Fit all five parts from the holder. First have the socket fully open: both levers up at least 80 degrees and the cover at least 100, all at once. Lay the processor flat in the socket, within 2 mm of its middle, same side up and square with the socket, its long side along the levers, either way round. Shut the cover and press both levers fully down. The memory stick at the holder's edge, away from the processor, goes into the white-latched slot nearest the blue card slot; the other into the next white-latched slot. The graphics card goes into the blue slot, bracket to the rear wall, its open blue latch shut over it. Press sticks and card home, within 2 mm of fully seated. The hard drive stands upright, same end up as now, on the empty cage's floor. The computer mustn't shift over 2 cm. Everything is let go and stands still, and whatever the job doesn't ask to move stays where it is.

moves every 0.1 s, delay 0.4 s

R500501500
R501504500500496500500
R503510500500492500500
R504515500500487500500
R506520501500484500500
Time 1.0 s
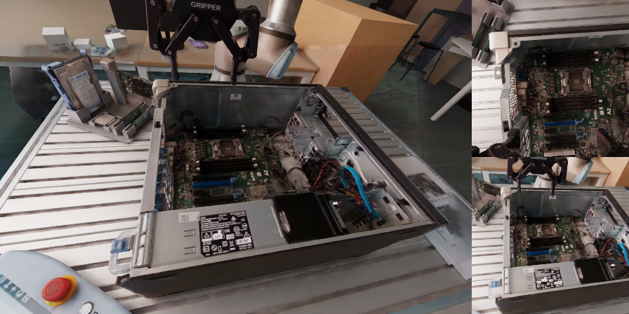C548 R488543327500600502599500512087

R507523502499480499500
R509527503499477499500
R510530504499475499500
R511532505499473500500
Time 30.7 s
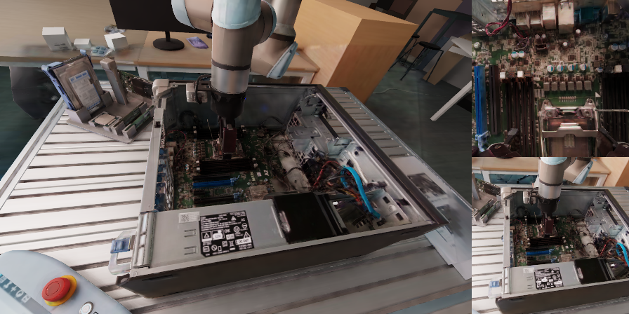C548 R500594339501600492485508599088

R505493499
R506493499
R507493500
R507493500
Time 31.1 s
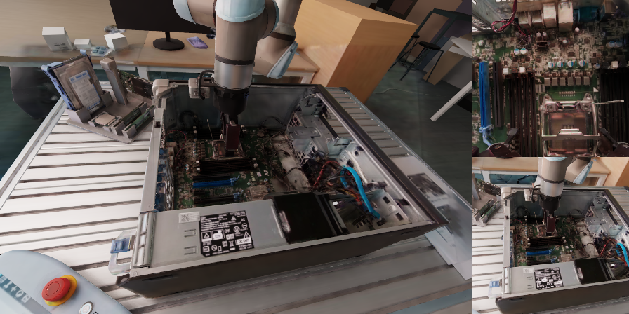C548 R501592340501600492485508599088

R507494500
R507494500
R507494500
R508495500
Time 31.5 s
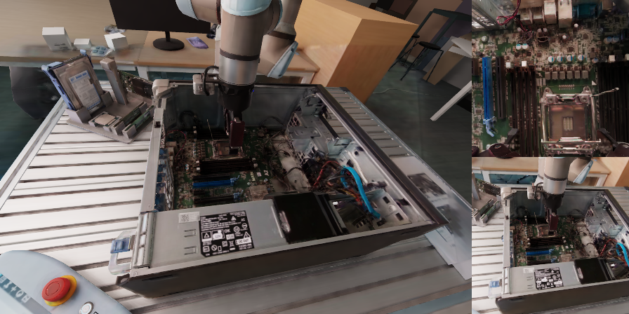C548 R504590340501600492485509599087

R509495500
R509496500
R509496500
R506497500
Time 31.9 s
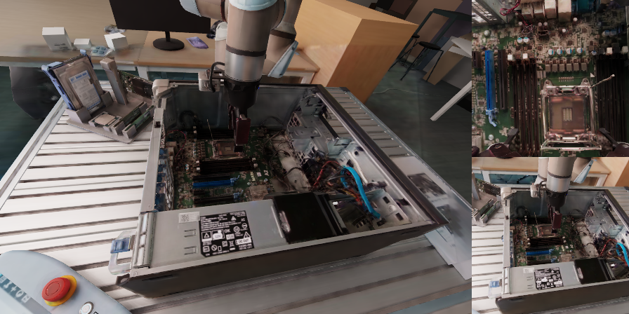C548 R506588340502600492485508599087

R506498500
R505499500
R506499500
R504499499
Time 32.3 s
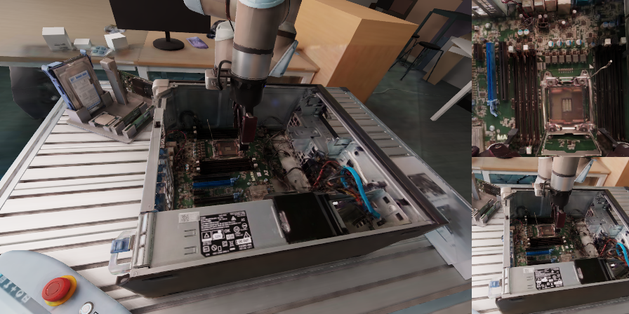C548 R510587341502600492485508599087

R504499499
R504500499
R505500499
R504500499
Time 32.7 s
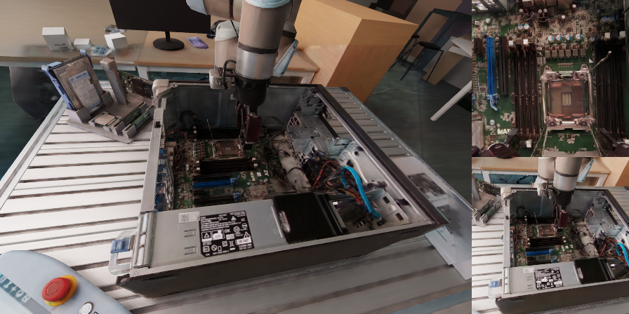C548 R511587341501600492485508599087

R504500499
R504500499
R504500499
R503500499
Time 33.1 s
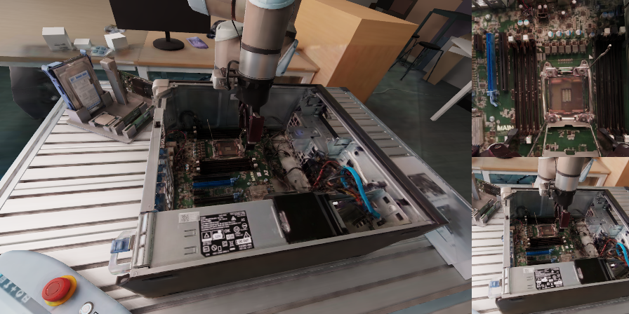C548 R513587342501600492485508599088

R502500499
R503500499
R502500499
R503500499
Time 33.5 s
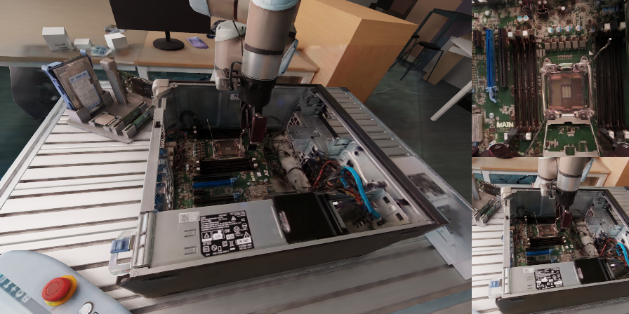C548 R514587342501600492485508599088

R502500499
R503500499
R503500499
R503501499
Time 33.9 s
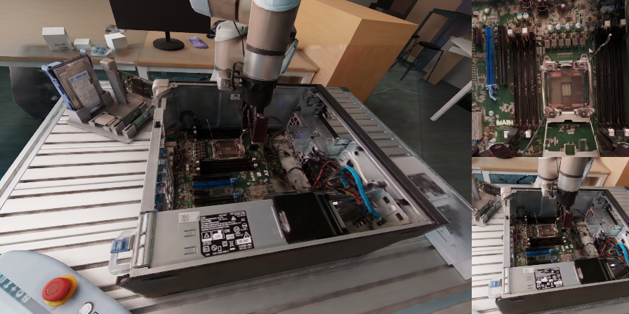C548 R515588342501600492485508599088

R503501499
R502500499
hold
hold
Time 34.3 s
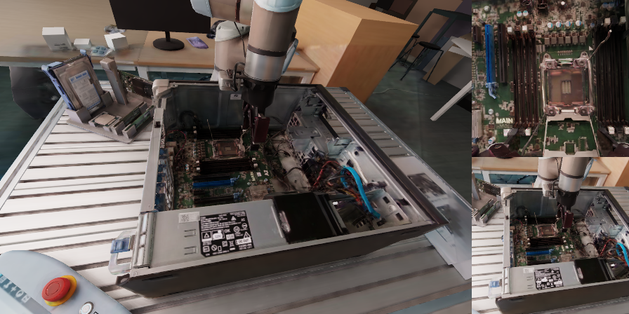C548 R516588342501600492485508599088

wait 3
R499499500
R498499502
R495499501
R493499501
R492499500
R493499500
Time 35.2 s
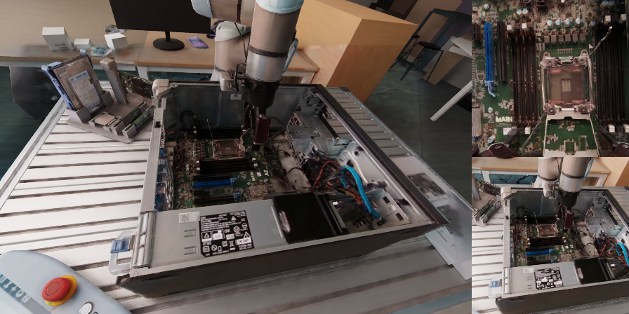C548 R516588342501600491485509599087

R495499500
R496499500
R496499499
R495499499
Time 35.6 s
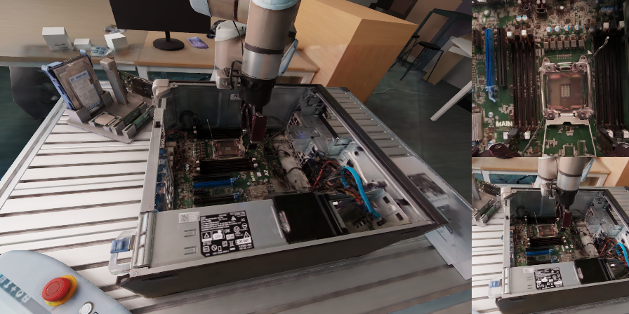C548 R514587342501600491485509598087

R495499499
R496499500
R497498499
R497499499
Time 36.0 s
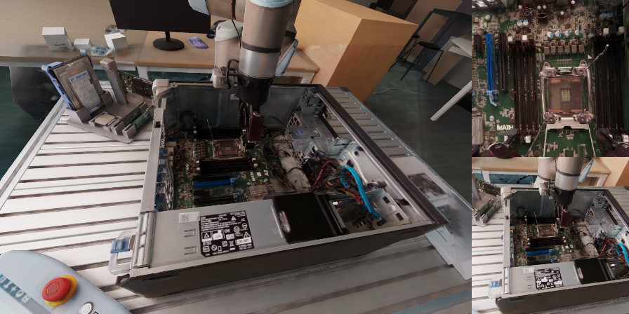C548 R512587342501600491485509598087

R497499499
R497499500
R498499500
hold
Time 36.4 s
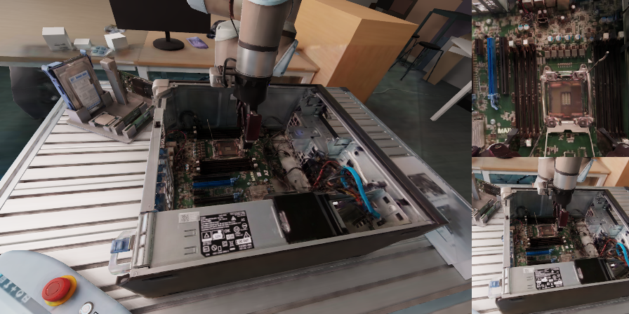C548 R511586342501600491485509598087

R498500499500500500469
R498499499501500500469
R497499499501500500471
R498499500500500500487
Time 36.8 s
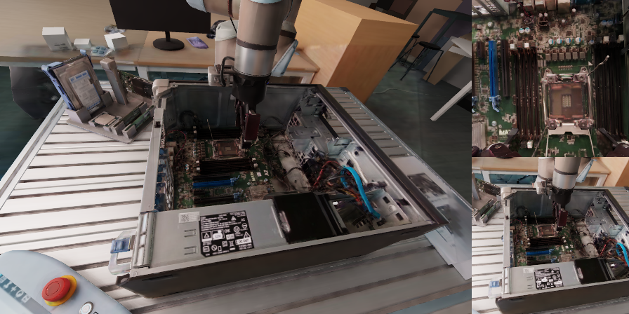C548 R510586341501600491485509598087

R497499500
R498499499
R498499499
R498499499
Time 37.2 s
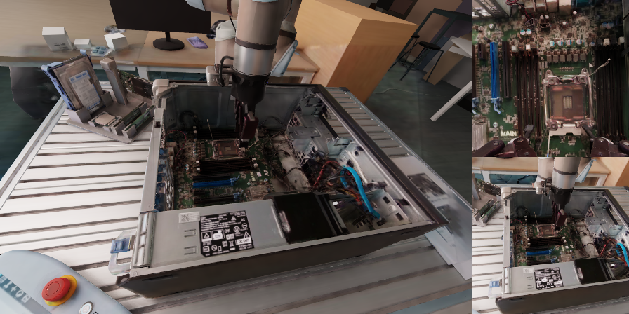C548 R509585341501600492485509599056

hold
hold
hold
hold
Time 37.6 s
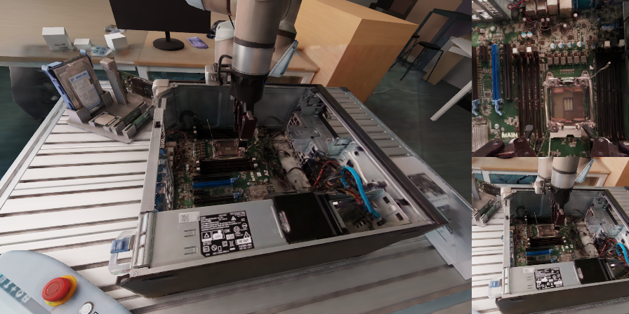C548 R509585340501600491485509598056

R499499500501499500500
R496496499501497500500
R492491496500495500500
R487486494500492501500
R484480493500490501500
R480475493501487501500
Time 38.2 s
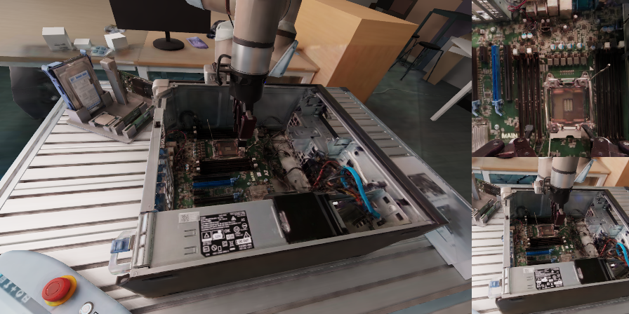C548 R508585340502600492484509598056

R477471493500485501500
R474467494500483501500
R473463496500482501500
R472459498501481501500
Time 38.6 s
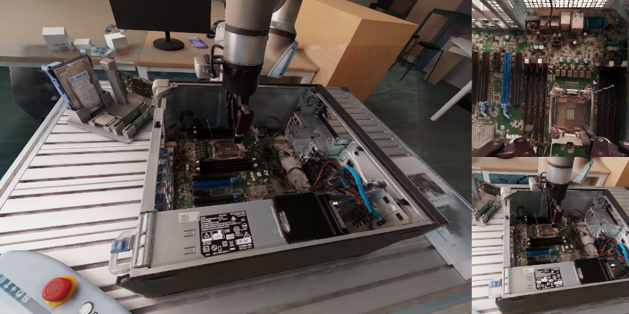C548 R503579338502600492474508596056

R472457501501480501500
R472455504500479501500
R473454508500479501500
R476453510500479501500
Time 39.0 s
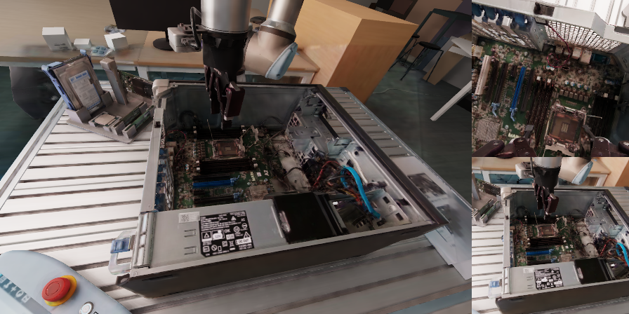C548 R494567336502600493454507588056

R478454513500480501500
R481455515500480501500
R484457517500481500500
R487460517500482500500
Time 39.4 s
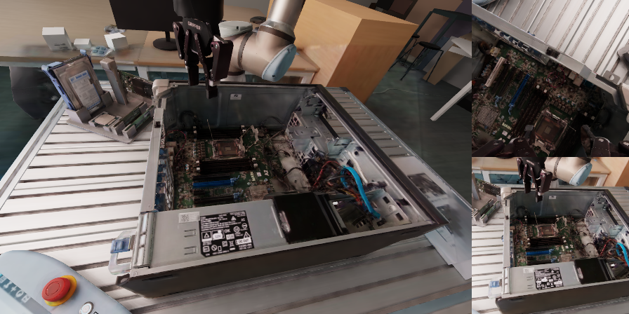C548 R484550338503600494432506573056

R489464517500484500500
R492468516500486500500
R495472515500488500500
R497477512499490500500
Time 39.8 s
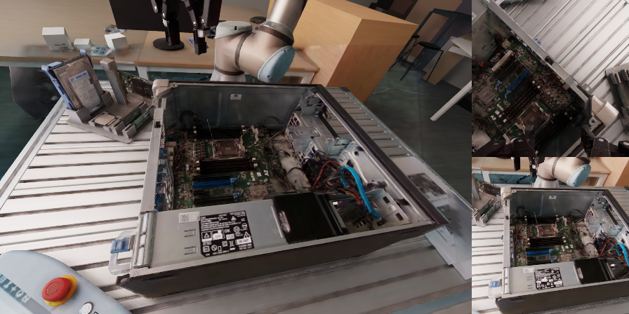C548 R477532344504600495415506552056

R498483509499492500500
R499490506500495500500
R500496503
hold
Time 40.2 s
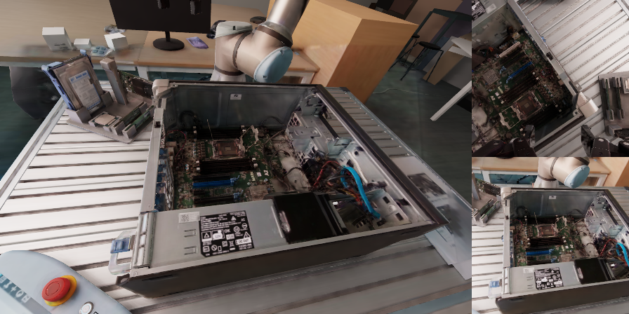C548 R475522349504600495408506539056

hold
hold
hold
R498501499
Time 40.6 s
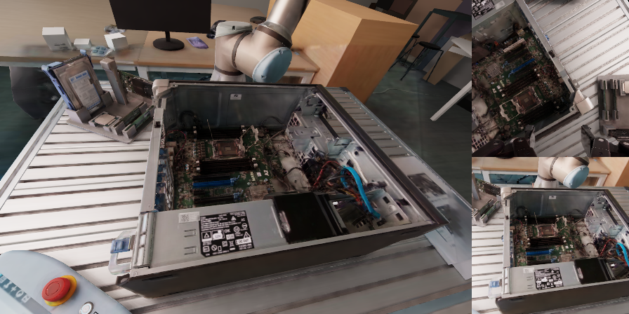C548 R474519351505600495406506533056

R495503498500498500500
R490507496499496501500
R486511495499493501500
R481515494500490501500
R477519493500487501500
R472522492500485501500
R470526492500484501500
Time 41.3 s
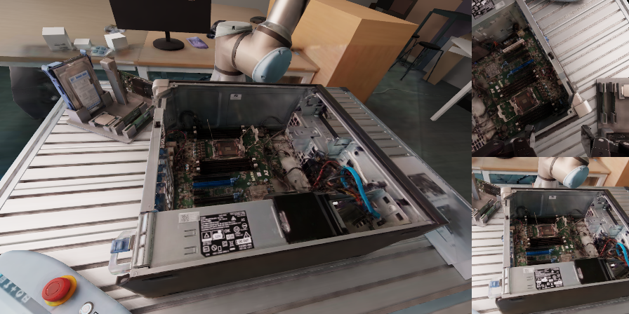C548 R472520350504600495405505530056

R467528493500482501500
R465532495500481501500
R463534496500479502500
R462537497500479502500
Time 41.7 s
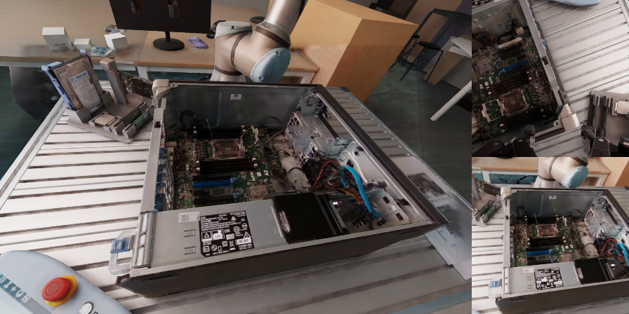C548 R462528347503600495401504511056

R462538499500477502500
R462540502500477501500
R463541505501476501500
R464542507501476501500
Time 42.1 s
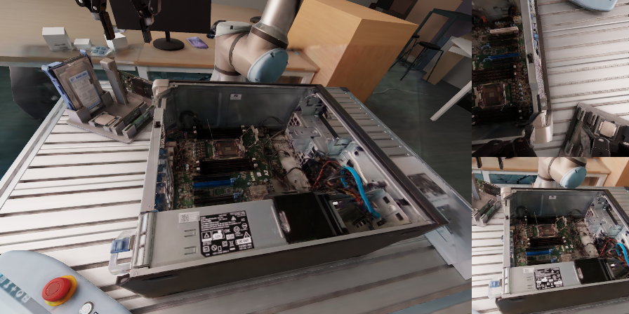C548 R449540345502600496401501486056

R466542509501476501500
R468543511500476501500
R470542513501476501500
R472541514501477501500
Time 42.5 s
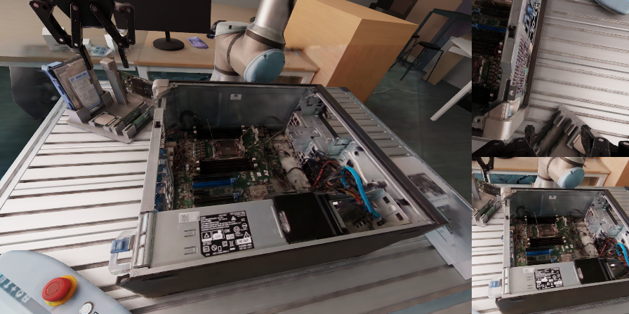C548 R435554347501600497410500457056

R475539515501477501500
R478538516501479500500
R481536517501479500500
R483534516501481500500
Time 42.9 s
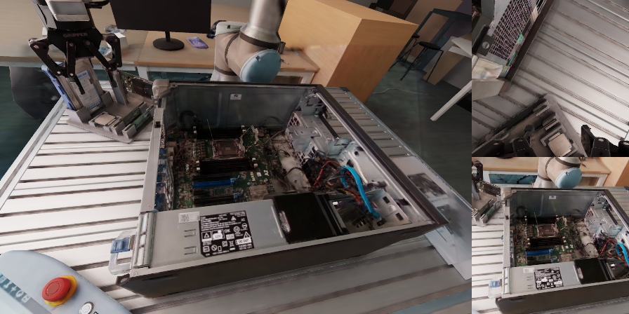C548 R425567350501600498424499434056

R486531516500482500500
R488527514501484500500
R491523513501486500500
R493520511501488500500
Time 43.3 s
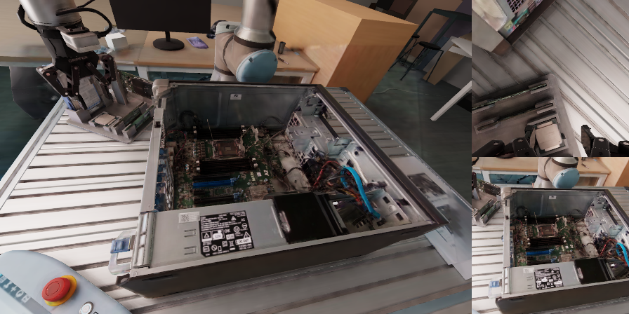C548 R416582357500600499448499415056

R495517510500491500500
R497512508500493500500
R498507505500496500500
R500503502
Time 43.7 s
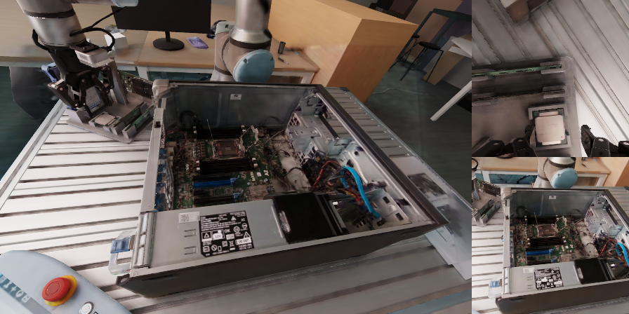C548 R412591361500600500464500407056

R500502501
hold
hold
hold
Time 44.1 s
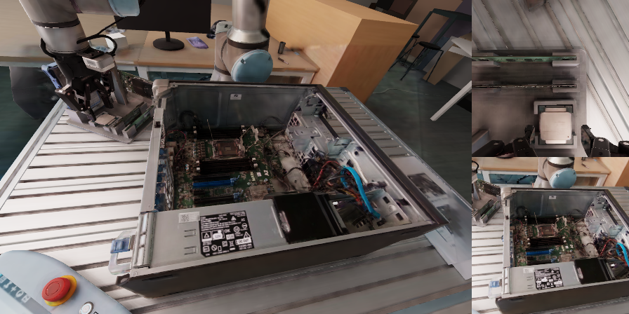C548 R411594363500600500470500404056

R501503500
R500504500
R500505500
R500504500
R501504500
R500504500
R500504500
R500503500
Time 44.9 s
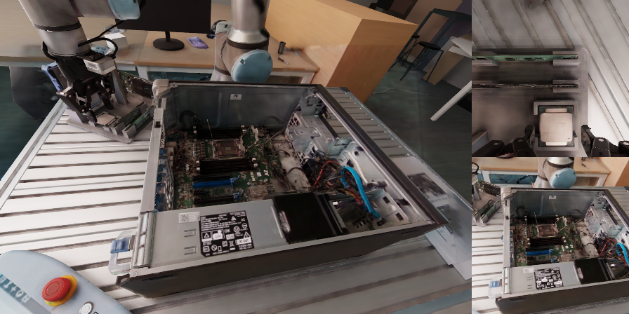C548 R411596363500600500470500404056

R500503501
R500503501
R500503500
R501503500
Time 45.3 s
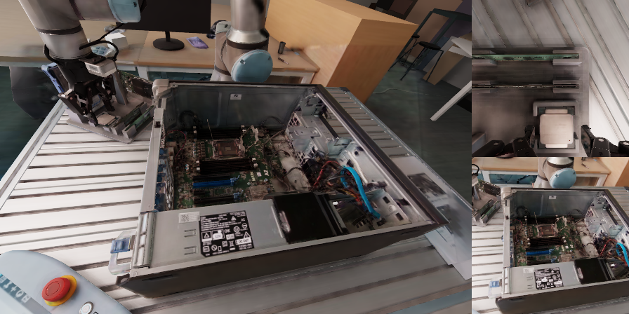C548 R411597363500600500471500404056

R500503500
R500503500
R500503500
R500503500
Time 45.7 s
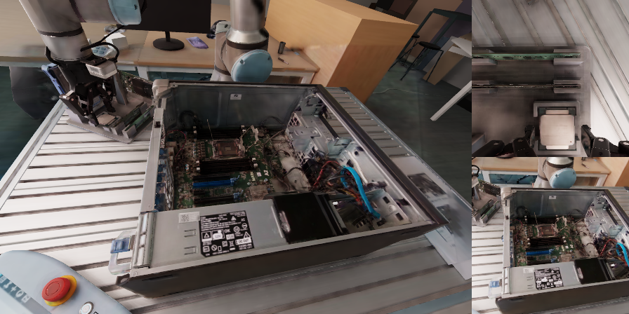C548 R411598363500600500471500404056

R500502500
R500501500500501500460
R500500500500501500460
R500500500500501500460
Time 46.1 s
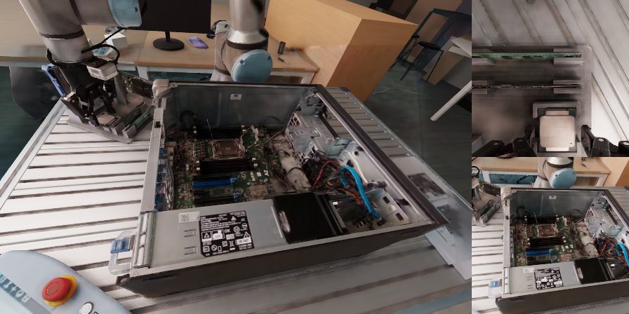C548 R411599363500600500471500404056

R500500500500500500460
R500500500500500500460
R500500500500500500460
hold
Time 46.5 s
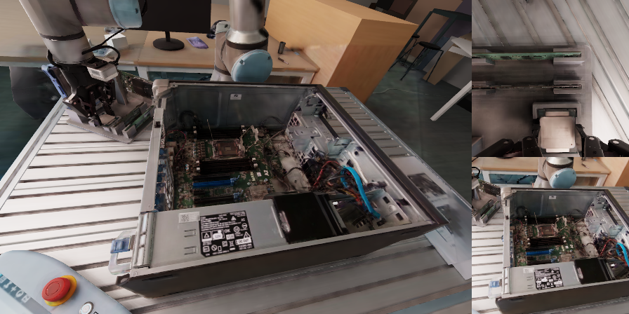C548 R411599363500600500470500405042

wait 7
R500494500
R500488500
R500483500
R499487500
R499492500
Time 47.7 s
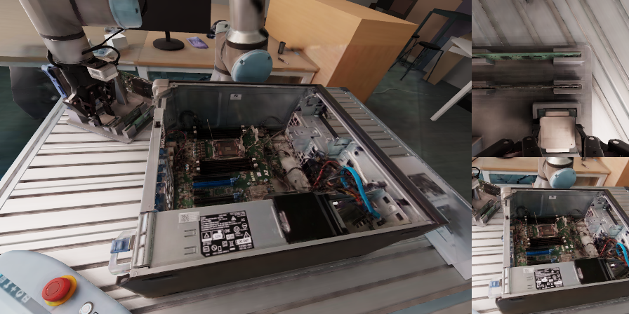C548 R411599363500600500470500405042

R499497499
hold
hold
hold
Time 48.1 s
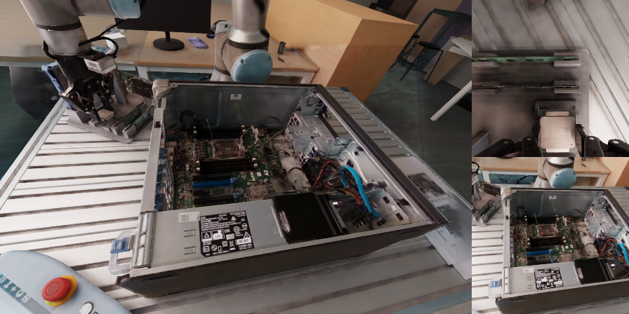C548 R412595363501600500470500405042

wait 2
R500498498500501500490
R501496496500503500490
R502494493500506500490
R503492490500508500490
R504490488500509500490
R506488486500511500490
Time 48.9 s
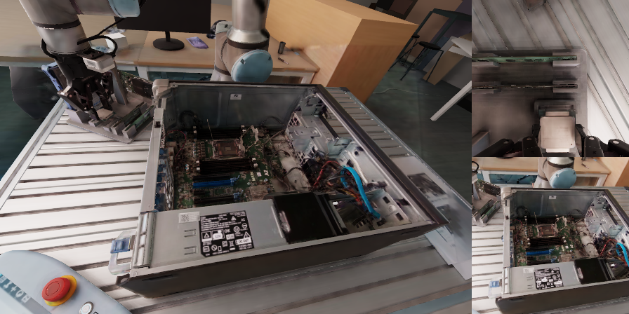C548 R411594363500600500469500405042

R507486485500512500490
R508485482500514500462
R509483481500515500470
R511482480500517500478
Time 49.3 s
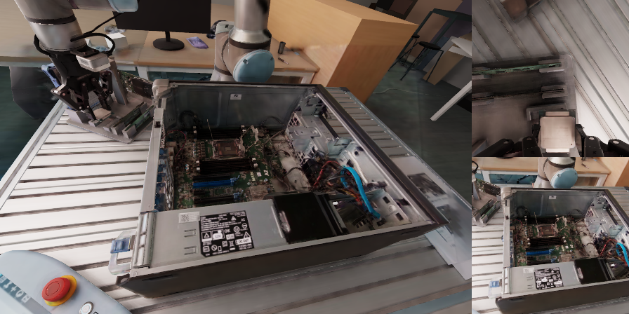C548 R413591359500600500460500408040

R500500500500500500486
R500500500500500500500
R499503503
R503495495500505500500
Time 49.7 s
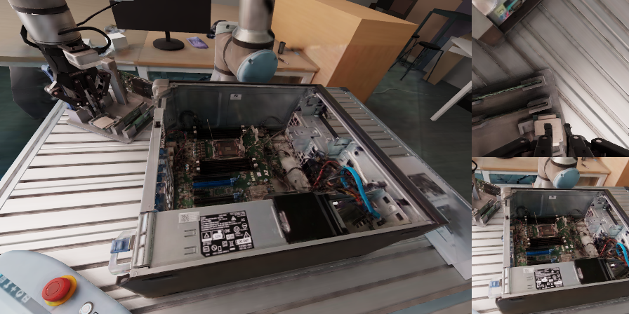C548 R416584352500600500442500419003

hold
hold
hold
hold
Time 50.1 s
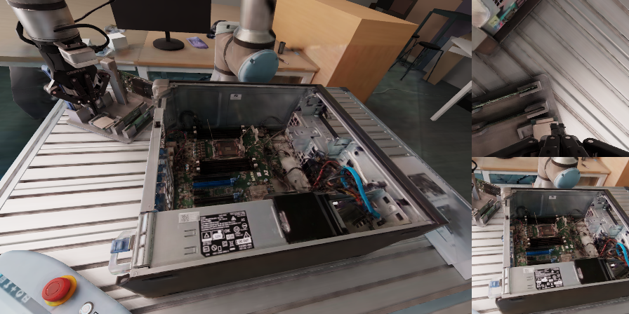C548 R416584352500600500442500419000

R499504503500498500540
R498508505500496500540
R499508505500496500540
R499507505500497499540
R499507505500497499531
R498507505500497500518
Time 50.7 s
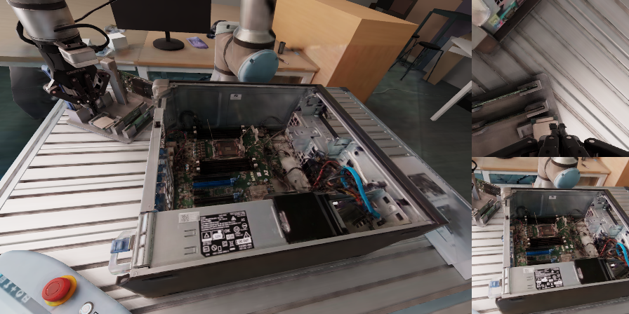C548 R416585353500600500443500418015

R498507504500497500506
R498507505500497500500
R499507505501497499500
R500506504500497500500
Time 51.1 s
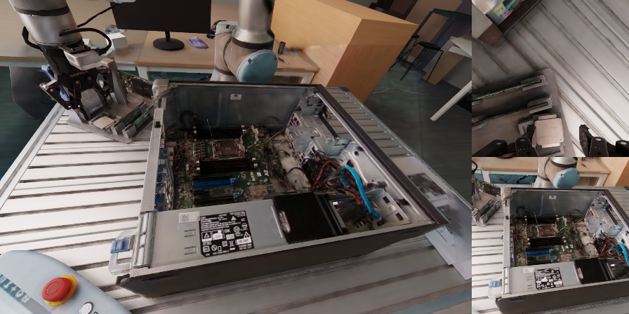C548 R415587354500600500446500416055

R499505503
R499505503500498500500
R499505502
R500505503501498500500
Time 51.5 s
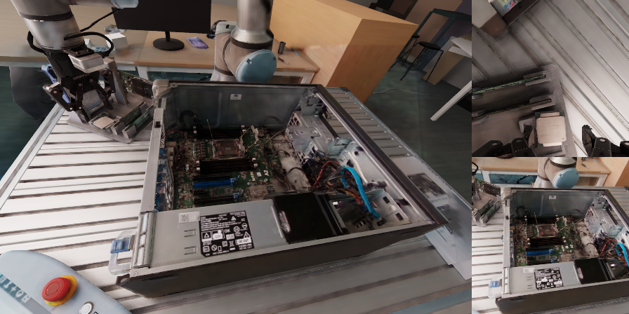C548 R414589356500600500450500414058

R499504503500498500500
R500504503
R499503502
R500503501500499499500
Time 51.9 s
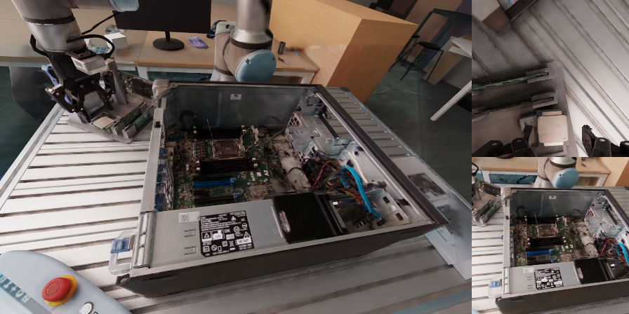C548 R414591357500600500451500413058

R500503501
R500503501500498500500
R499503502
R500503502
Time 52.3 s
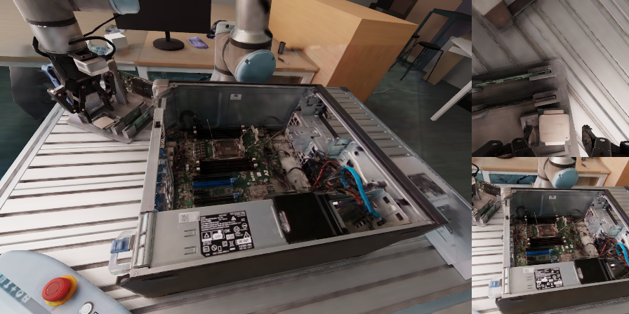C548 R413592358500600500453500412058

R500503502500499499500
R500504502
R500504502
R499503502500499500500
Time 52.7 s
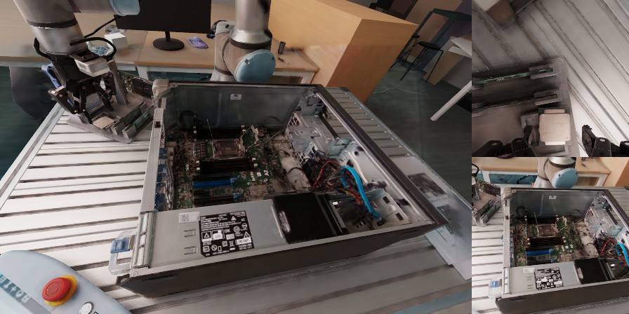C548 R413592358500600500455500411058

R500503501
R500502501
hold
hold
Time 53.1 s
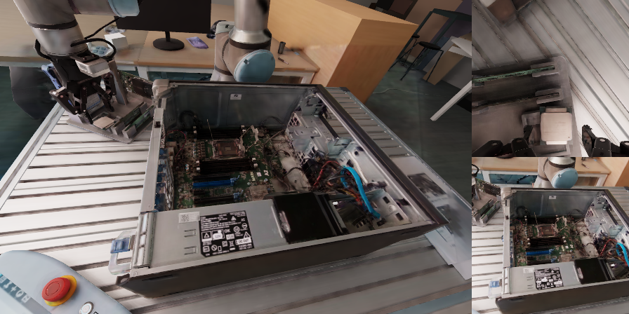C548 R413593359500600500456500410058

hold
R501503500
R500505500
R500506500
R500505500
R500504500
R500503500
